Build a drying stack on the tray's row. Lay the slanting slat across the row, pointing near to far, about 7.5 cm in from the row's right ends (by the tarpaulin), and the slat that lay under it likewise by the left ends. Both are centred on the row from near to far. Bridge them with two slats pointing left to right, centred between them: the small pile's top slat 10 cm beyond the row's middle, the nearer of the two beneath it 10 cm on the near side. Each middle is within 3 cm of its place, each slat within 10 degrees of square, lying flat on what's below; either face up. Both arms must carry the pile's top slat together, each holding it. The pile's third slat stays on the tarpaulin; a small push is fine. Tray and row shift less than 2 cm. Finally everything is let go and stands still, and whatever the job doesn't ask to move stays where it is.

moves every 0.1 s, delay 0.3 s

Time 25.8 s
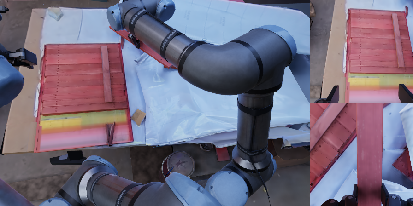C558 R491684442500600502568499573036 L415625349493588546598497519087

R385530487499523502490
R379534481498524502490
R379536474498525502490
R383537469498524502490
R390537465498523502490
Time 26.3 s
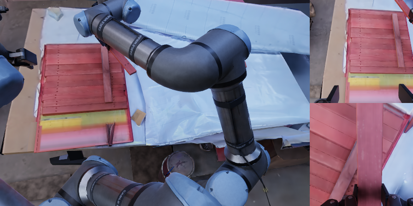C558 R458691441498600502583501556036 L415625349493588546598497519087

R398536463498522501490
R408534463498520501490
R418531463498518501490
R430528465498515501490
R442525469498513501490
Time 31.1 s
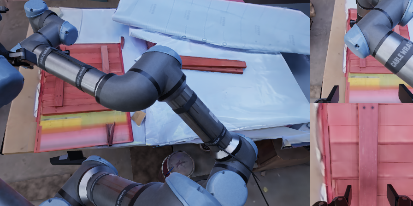C558 R404707420496600499598504518056 L415625349493588546598497519087

R500496501
R500498501
hold
hold
hold
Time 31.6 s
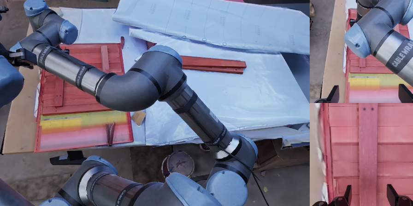C558 R404706420495600500598505517056 L415625349493588546598497519087

hold
R501501501
R506499505500498500500
R514497511500497500500
R524494518501495499500
R536490525501493499500
R548487532501490499500
R559484538501488499500
R571481544502486499500
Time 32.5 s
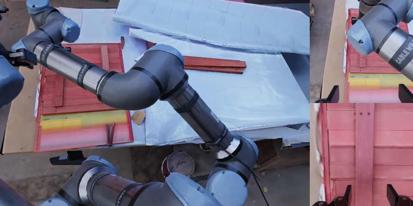C558 R406705423495600500598505520056 L415625349493588546598497519087

R581479547502484499500
R592477549502483499500
R602475550502481498500
R611473549502480498500
R620472547502479498500
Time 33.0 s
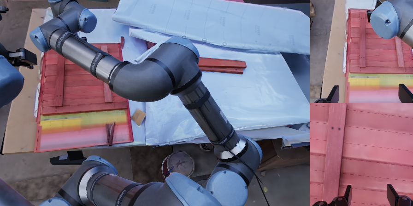C558 R424700434496600501595504532056 L415625349493588546598497519087

R594479534501483498500
R600479531501482498500
R607479528501481498500
R621477526501479498500
R598481519501483498500
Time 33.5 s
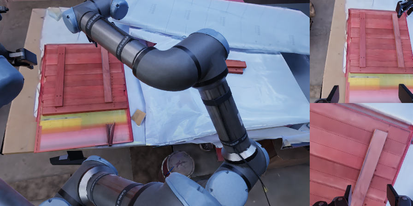C558 R458691450497600502586501552056 L415625349493588546598497519087

R606480516501482498500
R613480511501480498500
R627478507500478498500
R603483503500482498500
R609483498500481498500
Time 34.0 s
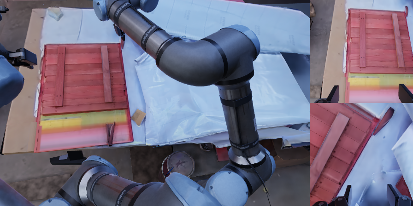C558 R487685457499600502575499566056 L415625349493588546598497519087

R613483492500480498500
R623483486500478497500
R631482479500476497500
R601487481500481498500
R601488476499481498500
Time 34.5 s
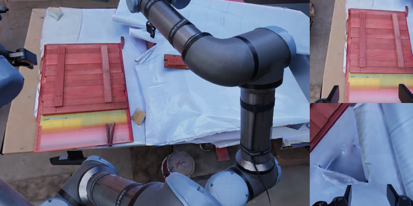C558 R521679458500600503560498580056 L415625349493588546598497519087

R599488471499481498500
R605489465499480498500
R607489459499479498500
R605490455499479498500
R599491452499479498500
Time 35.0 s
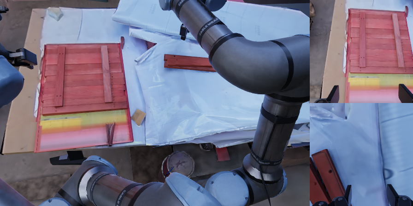C558 R554674452502600502541497591056 L415625349493588546598497519087

R591493451498480498500
R582494451498482498500
R573495453498483498500
R564497456498485498500
R554498461499487499500
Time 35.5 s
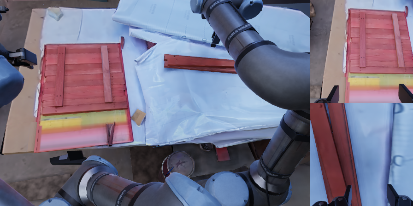C558 R585671440503600502521497598056 L415625349493588546598497519087

R544499466499489499500
R534499473499492499500
R524500480499494499500
R515501487499496500500
R509501492
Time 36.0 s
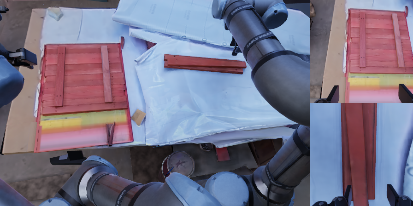C558 R603669428504600501506499600056 L415625349493588546598497519087

R505501495
R502502497
R501502498
R500502499
hold
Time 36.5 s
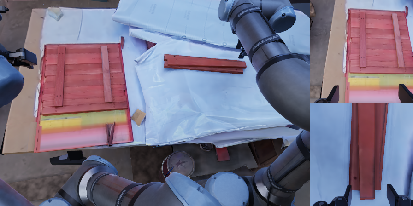C558 R608669424504600501501499600056 L415625349493588546598497519087

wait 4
L501499502500499499500
L501499505499498498500
L502498509499496496500
L503497514499495494500
L505496519498493493500
L506495524498492491500
L508495528497490490500
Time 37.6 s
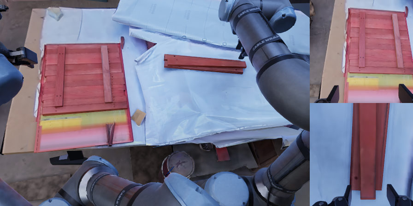C558 R608669424504600500501500600056 L415625350494589546598495521087

L510496533496489488500
L513497538495487487500
L516498542494486487500
L519500547493485486500
L523502551493484486500
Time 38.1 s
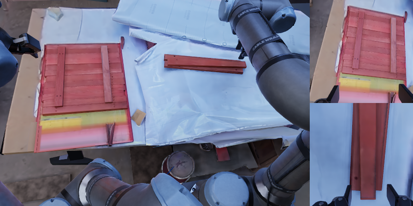C558 R608670424504600500501500600056 L417623357499590543595487530087

L528505556492483486500
L533508560491482487500
L539511563490481487500
L545514565489480488500
L552518567488479488500
